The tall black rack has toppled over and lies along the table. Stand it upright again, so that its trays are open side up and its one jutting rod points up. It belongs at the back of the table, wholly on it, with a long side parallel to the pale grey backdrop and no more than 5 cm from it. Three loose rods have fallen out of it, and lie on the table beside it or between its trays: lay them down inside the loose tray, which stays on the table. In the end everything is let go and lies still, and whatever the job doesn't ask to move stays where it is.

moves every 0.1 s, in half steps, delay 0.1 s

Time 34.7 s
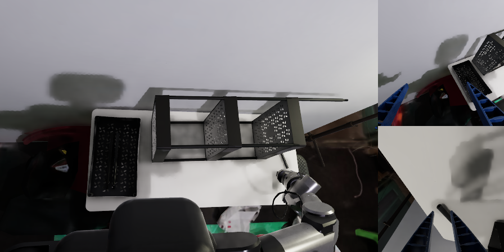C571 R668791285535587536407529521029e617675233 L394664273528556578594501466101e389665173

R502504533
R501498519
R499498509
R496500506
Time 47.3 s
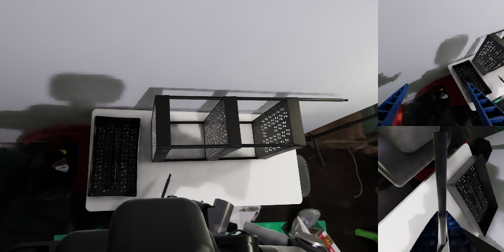C571 R515773249441579518435440547012e611690212 L394664273528556578594501466101e389665173

R376488546517474500490e417592552
R381496557519474493490e400590563
R392506577519476482490
R405518589521476471490
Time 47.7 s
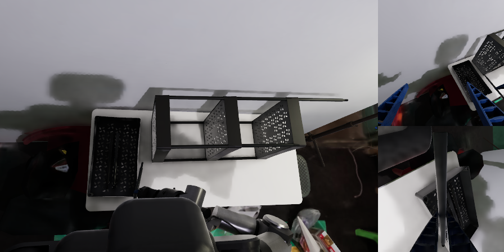C571 R492773259441579515425439527012e594707224 L394664273528556578594501466101e389665173

R426526598524478461490
R443532600524480455490
R464532586521484458490
R476526573517488466490
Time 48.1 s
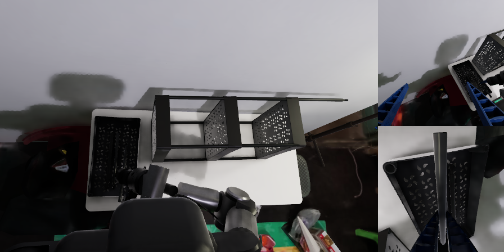C571 R480779278464591521408462507012e569714244 L394664273528556578594501466101e389665173

R487524552513492472490
R489516540509496479490
R494508517505496490490e474480533
R498502505e495484526
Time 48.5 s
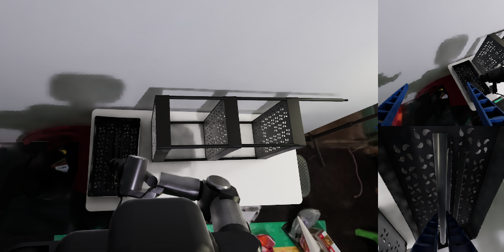C571 R478784288480594527402478501012e555711252 L394664273528556578594501466101e389665173

hold
hold
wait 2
R500518500
R500534500
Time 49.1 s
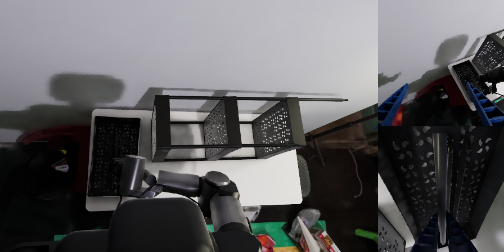C571 R477784289480594528402479500012e555710254 L394664273528556578594501466101e389665173

R501546497
R500550494e489496504
R500542494e491494510
R501530502
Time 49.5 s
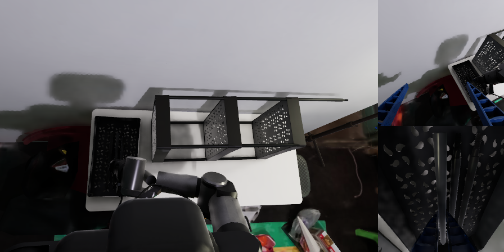C571 R478793289480594528402479500012e554710254 L394664273528556578594501466101e389665173

R498514501500500500514
R499504498500500500511
R497500497500500500508
R497500497
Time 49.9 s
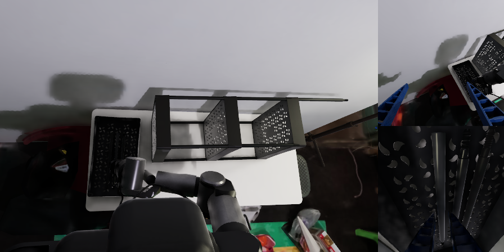C571 R478796290480594528402480500022e553710254 L394664273528556578594501466101e389665173

R497500497
hold
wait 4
R506476493
R514452491
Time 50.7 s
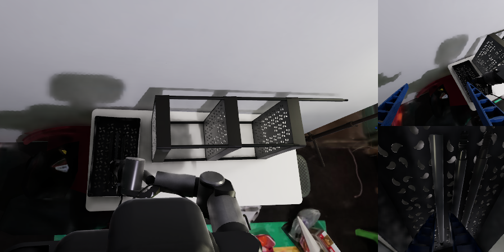C571 R478795289481594528402480500022e554710254 L394664273528556578594501466101e389665173

R532428482495510508500
R548416475490520514500
R568432464484534521500
R578452458480544527500e611490467
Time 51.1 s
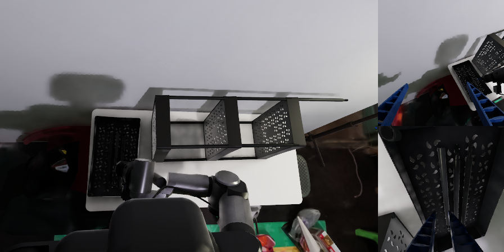C571 R485781284477594525404473512022e566708254 L394664273528556578594501466101e389665173

R592476455476550528500e623486446
R593486457475552531500
R594494461477554534500
R595494469481554535500
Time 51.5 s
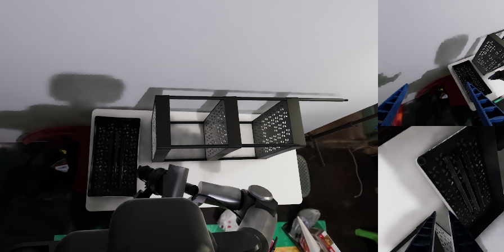C571 R503776275464591520424459550022e589705241 L394664273528556578594501466101e389665173

R595492475484556536540
R592490483487556539540
R592488489491554540540
R593488493493554539526e543438388
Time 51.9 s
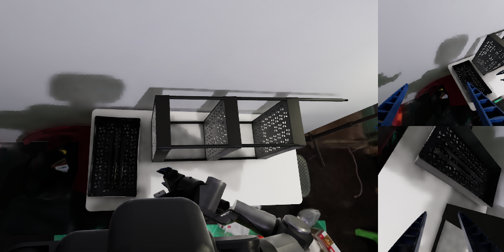C571 R520773272448580530465448578061e608694219 L394664273528556578594501466101e389665173

R592488495495556538514e524446393
R590488501496558540500
R589488503498554539500
R588486508499554539500
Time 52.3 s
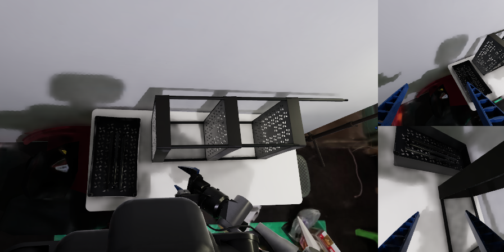C571 R536769273441563551515447583080e614684200 L394664273528556578594501466101e389665173

R585484511502554540500
R581482512505556541500
R578482516507554542500
R575480519510552543500e480516475
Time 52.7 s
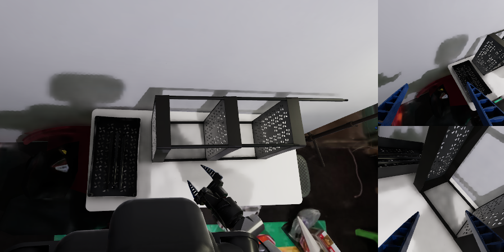C571 R553764277450543575562457566080e611682189 L394664273528556578594501466101e389665173

R572482520512550543500
R568482522514550544500
R558480525517546541500
R549480529520542537500
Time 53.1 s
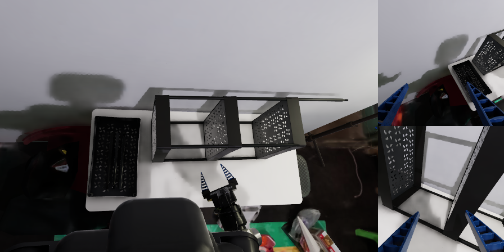C571 R567760280468525591589476538080e606687185 L394664273528556578594501466101e389665173

R536482529520534531500
R526486529520526525500
R518488525517520517500
R512490521514514514500
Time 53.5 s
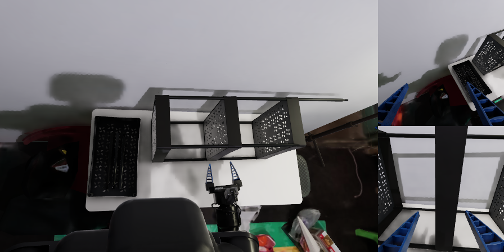C571 R575757286490505599599495510080e597697183 L394664273528556578594501466101e389665173

R505492513507508508500
R500496506
hold
hold
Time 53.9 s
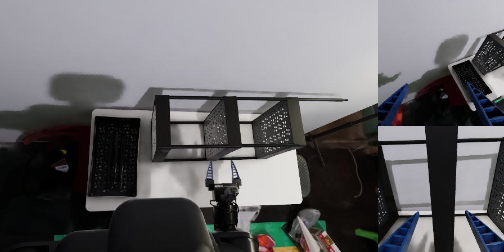C571 R576756288495500600600500505080e594700184 L394664273528556578594501466101e389665173

hold
R500498530500500500490
R499498556500500500490
R495494579503500501494
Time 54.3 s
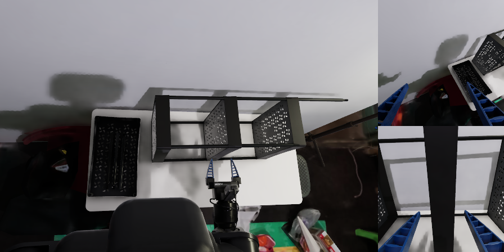C571 R576756291495501600600500505074e594701186 L394664273528556578594501466101e389665173

R494496588
R496494576502500499492
R499494560502500499492
R498498541502500499495
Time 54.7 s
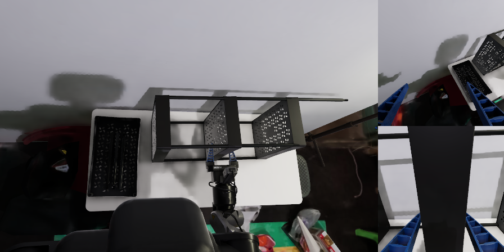C571 R576756306495501600600500505066e593706194 L394664273528556578594501466101e389665173

R499498530
R499498526
R502498527
R499498526
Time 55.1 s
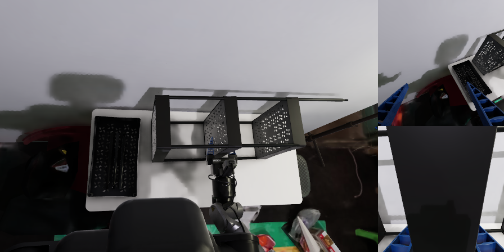C571 R575756312495500600600500505064e593707198 L394664273528556578594501466101e389665173

R499498526
R499498515500500500460
R500500506500500500460
R501500502500500500460
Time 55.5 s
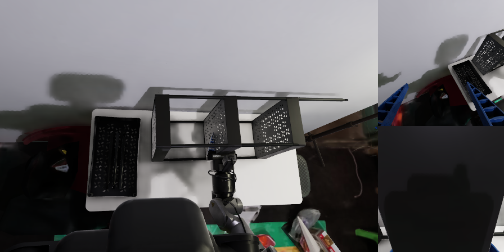C571 R575756316495500600600500505050e592708200 L394664273528556578594501466101e389665173

R501498502500500500460
R501498502500500500460
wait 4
R500490500
R500482500
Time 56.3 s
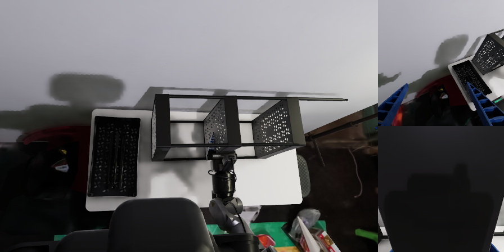C571 R575755316495501600600500505051e592708200 L394664273528556578594501466101e389665173

R500474500
R503470501
R503478501
R503486501
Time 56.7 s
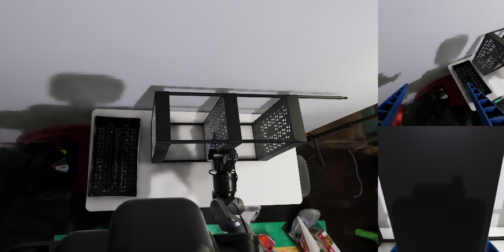C571 R575753316495502600600500505051e593707198 L394664273528556578594501466101e389665173

R501490502
R501490502
R501492502
R501492502
R501492502
R501494502
R501494502
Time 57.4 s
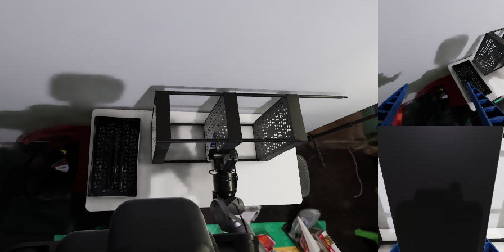C571 R575752316495501600600500505050e593707198 L394664273528556578594501466101e389665173

hold
hold
hold
hold
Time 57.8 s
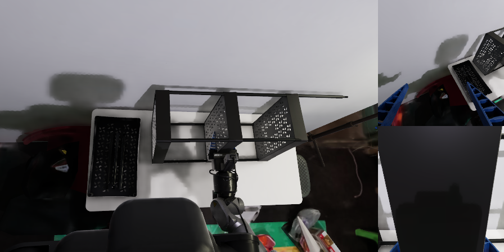C571 R575751316495501600600500505050e593707198 L394664273528556578594501466101e389665173

R501484497502500493490
R501468497501500487490
R502452495500500478490
R505442492501500474490
R509434490501502470490
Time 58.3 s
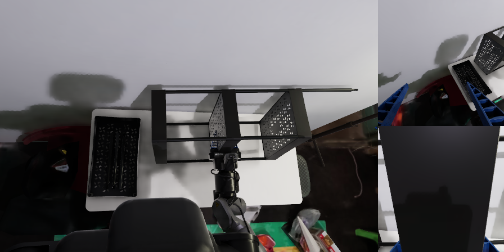C571 R575743316495500600599487505050e594705193 L394664273528556578594501466101e389665173

R509434490501502468490
R509436490503500467490
R509440490504500466490
R508446493504500466490
